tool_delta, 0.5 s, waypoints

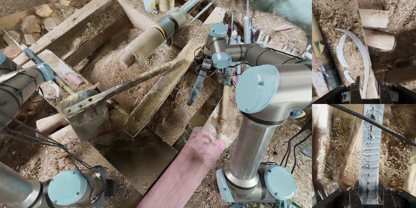R 266 929 640, 0 100 0, -93 0 37, 43. L -695 874 529, -16 97 20, -79 0 -61, 36. Camera 968, -2 91 42, 100 2 0

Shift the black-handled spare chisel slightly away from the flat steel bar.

R499501507500500500460 L500500500500500500499
